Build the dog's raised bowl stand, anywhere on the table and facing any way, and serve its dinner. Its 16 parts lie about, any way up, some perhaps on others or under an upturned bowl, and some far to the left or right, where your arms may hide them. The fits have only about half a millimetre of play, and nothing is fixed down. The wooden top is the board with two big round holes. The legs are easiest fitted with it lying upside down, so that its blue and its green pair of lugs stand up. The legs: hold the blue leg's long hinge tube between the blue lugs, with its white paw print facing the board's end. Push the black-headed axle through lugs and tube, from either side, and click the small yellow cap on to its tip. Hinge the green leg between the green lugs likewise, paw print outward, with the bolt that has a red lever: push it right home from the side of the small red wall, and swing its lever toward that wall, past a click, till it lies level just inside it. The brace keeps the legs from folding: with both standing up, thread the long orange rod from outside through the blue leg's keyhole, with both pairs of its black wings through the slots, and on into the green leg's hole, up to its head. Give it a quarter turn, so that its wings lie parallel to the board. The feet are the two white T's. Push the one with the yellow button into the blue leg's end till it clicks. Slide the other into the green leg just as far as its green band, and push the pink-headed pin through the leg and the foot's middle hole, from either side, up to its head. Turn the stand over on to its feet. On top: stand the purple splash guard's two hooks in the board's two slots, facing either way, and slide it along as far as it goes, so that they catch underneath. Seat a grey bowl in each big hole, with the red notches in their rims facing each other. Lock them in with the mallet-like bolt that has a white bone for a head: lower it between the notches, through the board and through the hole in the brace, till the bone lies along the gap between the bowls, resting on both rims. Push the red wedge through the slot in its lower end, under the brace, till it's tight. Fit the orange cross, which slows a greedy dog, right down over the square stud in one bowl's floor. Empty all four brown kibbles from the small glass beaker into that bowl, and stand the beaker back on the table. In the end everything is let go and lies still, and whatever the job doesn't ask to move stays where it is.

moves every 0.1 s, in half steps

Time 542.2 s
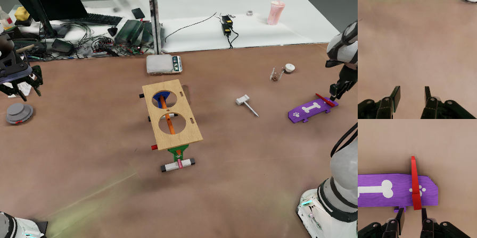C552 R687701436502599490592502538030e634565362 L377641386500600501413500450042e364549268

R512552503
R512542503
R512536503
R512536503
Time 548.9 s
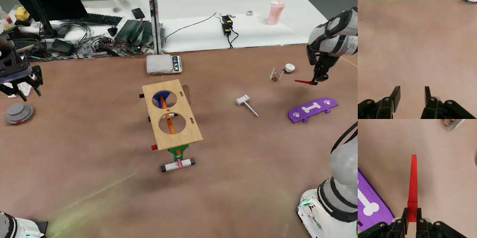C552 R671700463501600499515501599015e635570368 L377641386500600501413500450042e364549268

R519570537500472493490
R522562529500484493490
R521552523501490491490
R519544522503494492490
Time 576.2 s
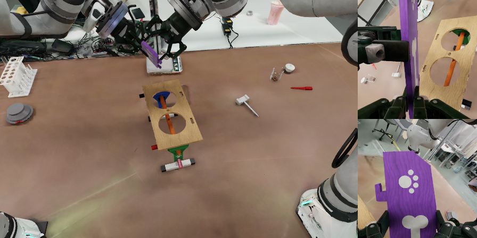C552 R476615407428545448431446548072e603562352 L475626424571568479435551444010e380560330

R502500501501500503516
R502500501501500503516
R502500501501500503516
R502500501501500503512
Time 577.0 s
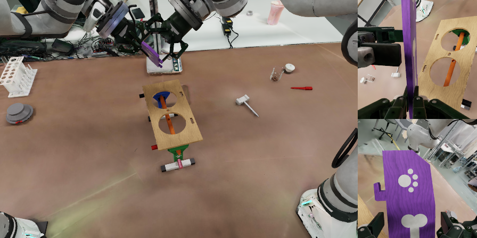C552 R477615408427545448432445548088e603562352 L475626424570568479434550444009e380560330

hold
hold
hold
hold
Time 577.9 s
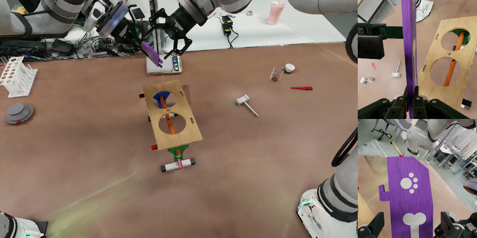C552 R481611409427544448432444548088e605561351 L475626424570568479434550444009e380560330

R588466520489500481500
R586502523487502472500
R582536525485500464500
R577558525484500458500
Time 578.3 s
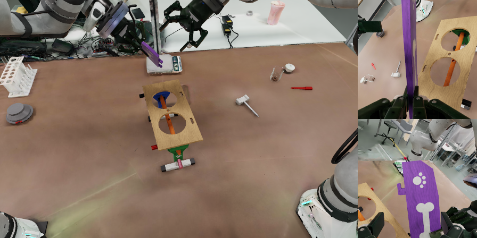C552 R494609413430547446429453552088e609560350 L475626424570568479434550444009e380560330

R572570526483498457500
R568578531481500456500
R556574532482498459500
R553576535480498458500
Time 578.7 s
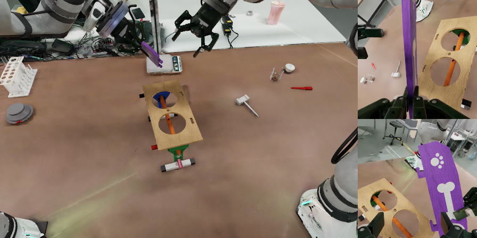C552 R504618415438553443423469556088e610561353 L475626424570568479434550444009e380560330

R553578540479498455500
R544570539482498459500
R547574541483498457500
R552578541482498455500
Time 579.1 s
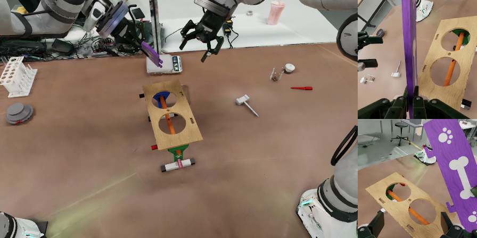C552 R511626417445556438420485558088e609565358 L475626424570568479434550444009e380560330

R547570538484500458500
R549574542484500458500
R552580541484500456500
R550576540484498458500
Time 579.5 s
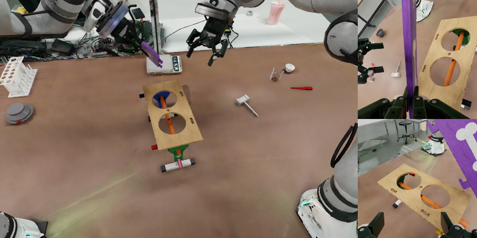C552 R519636421455559433419505559088e607570365 L475626424570568479434550444009e380560330

R552580541484498458500
R552580541486498460500
R548576539488498463500
R542568538490498467500
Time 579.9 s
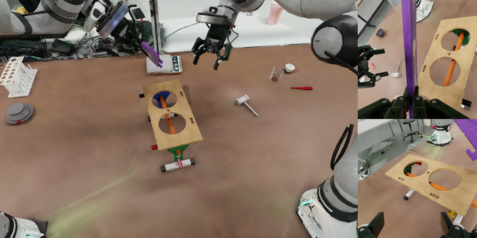C552 R526645424462559428421519558088e606577371 L475626424570568479434550444009e380560330

R532552531494498472500
R529544529496498473500
R527538525497498476500
R528536523498498477500
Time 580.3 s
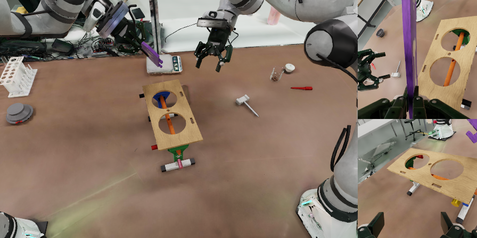C552 R528649426465559427422525557088e605581374 L475626424570568479434550444009e380560330

R526536522497498479500
R524536521497498479500
R524536521499498480500
R524536521499498480500
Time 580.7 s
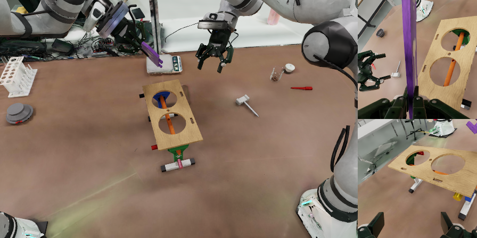C552 R530652427467558426423528557088e605583376 L475626424570568479434550444009e380560330

R523534520499498480500
R519528518499498480500
R516524515499498483500
R513522516501498484500
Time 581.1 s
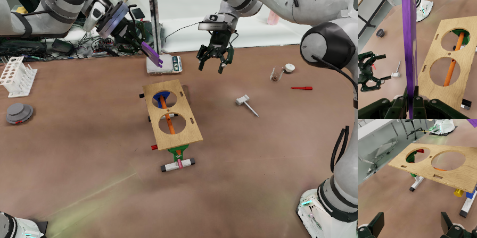C552 R531653427468558426423530557088e604584377 L475626424570568479434550444009e380560330

R514520514501498484500
R514520514501498484500
R507516514501498488500
R500508514503498492500
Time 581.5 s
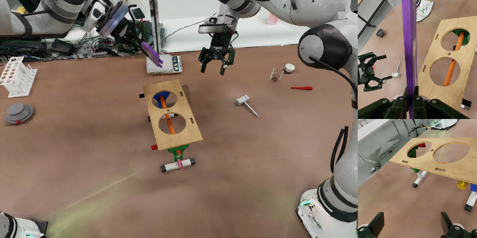C552 R534656428472559425425535556088e604586378 L475626424570568479434550444009e380560330

R494500513
R493492510
R494488506
R497490501
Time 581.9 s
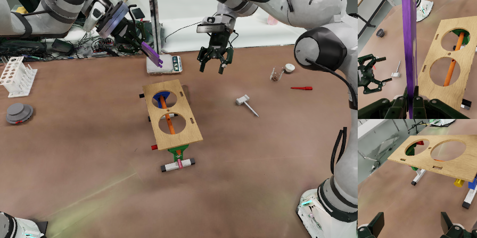C552 R533656430473561425425535556088e603588379 L475626424570568479434550444009e380560330

R501494498
R502500497
R503500495
R503500495
R503500495
R503500495
R503500495
R503500495
R502500497
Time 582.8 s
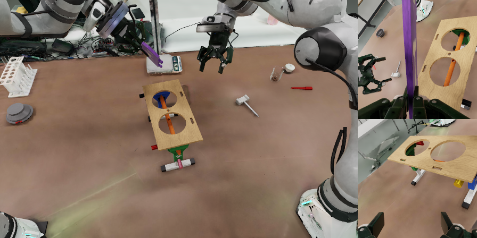C552 R533656429473561425425535556088e603588379 L475626424570568479434550444009e380560330

R502498497
hold
R501496498
R500496500
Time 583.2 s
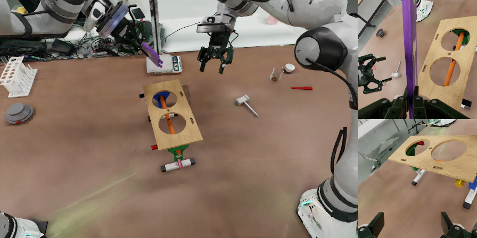C552 R533656429473561425425536556088e603588379 L475626424570568479434550444009e380560330

hold
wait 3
R499504502
R498502496496504495500 L481482507
R498500492493506488500 L463464512502500501492
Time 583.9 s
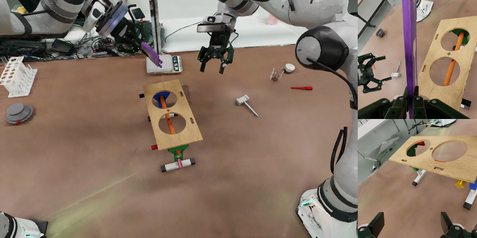C552 R533656429473561425425536556088e603587378 L474626424570568479434550444009e380560330

R497496483488512475500 L484464499510504514492
R497494476482516466500 L510470485520506525492
R497492472479518460500 L541492470525506535492
R496492473478518457500 L565506464526504541492
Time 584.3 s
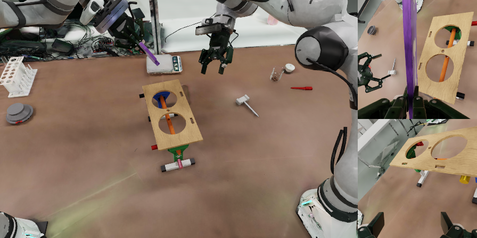C552 R534655425476558423436550558088e603587378 L474622422561577482426547451009e381558326

R494494477477518456500 L573518469527502542492
R493496481477516456500 L569524476530502541492
R493498486477516456500 L562524483530502541492
R491500492477518456500 L558522488531500540492
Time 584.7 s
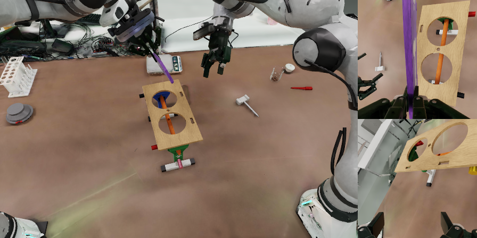C552 R534653421481554418454568556088e601589379 L484626415542590491415536461009e386557322

R490502493477518456500 L558520493531500540492
R488502492477518456500 L561520495531502537492
R485500490477518458500 L567522496531502537492
R482496488477520458500 L572528500531502537492
